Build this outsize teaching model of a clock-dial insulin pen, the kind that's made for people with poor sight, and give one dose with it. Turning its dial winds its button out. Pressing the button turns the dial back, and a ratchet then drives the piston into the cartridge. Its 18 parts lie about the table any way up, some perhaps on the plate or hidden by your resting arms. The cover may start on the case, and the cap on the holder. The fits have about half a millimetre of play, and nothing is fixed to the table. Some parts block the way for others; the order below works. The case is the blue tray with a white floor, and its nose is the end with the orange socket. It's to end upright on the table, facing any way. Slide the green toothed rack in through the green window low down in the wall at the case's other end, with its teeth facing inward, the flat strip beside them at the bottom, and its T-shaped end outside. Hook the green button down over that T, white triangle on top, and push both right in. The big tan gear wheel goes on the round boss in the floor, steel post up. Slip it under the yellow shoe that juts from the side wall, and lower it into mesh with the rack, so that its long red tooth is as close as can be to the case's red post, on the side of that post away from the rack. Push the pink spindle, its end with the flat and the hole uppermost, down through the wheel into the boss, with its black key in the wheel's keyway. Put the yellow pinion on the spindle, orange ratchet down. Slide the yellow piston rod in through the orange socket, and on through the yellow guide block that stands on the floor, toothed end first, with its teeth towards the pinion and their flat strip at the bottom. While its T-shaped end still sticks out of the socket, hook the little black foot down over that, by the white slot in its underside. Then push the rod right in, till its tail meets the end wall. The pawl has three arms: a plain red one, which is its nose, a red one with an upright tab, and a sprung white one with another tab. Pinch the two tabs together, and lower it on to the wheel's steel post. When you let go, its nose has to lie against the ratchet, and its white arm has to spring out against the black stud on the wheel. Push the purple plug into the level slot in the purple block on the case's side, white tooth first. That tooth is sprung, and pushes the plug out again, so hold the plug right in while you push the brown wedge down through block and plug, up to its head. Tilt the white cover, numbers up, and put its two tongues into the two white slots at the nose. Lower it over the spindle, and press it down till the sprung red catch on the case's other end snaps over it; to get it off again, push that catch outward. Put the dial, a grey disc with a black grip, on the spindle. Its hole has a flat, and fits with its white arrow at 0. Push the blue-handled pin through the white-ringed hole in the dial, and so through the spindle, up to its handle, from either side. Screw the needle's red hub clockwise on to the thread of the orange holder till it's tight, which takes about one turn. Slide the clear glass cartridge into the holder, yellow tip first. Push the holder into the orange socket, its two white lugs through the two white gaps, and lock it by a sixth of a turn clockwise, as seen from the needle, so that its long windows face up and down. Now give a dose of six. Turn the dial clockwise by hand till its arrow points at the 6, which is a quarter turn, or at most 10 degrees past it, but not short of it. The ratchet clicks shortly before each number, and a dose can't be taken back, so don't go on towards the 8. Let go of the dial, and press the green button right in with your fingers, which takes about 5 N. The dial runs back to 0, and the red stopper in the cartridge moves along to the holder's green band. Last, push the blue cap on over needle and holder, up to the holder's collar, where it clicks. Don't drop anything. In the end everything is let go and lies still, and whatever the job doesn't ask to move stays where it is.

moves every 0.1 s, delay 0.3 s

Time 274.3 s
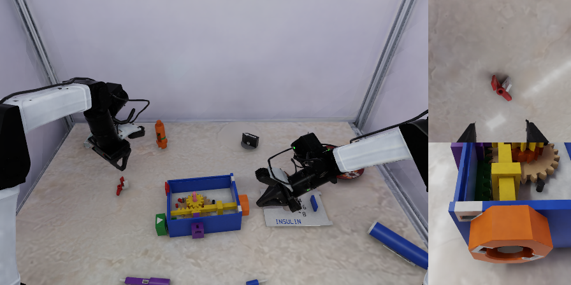C540 R529651367418556490488500599000 L429642395502600509577505436042

L505515500496505497500
L506515499496504497500
L506515499495504497500
L506515498495503497500
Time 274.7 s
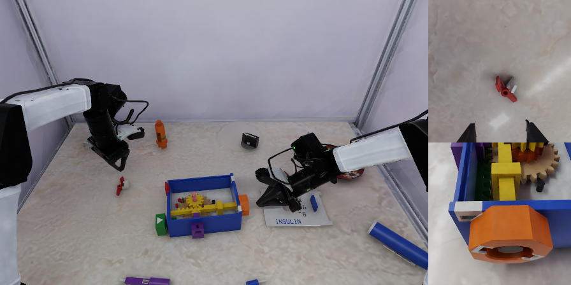C540 R529651367418556490488500599000 L428643396501600508574505433042

L505513498496503497500
L503509498497502498500
L502503499
hold
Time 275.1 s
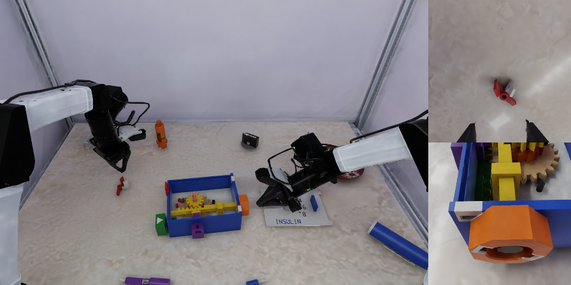C540 R529651367418556490488500599000 L429645396503600506573502432042

hold
hold
hold
L500511500
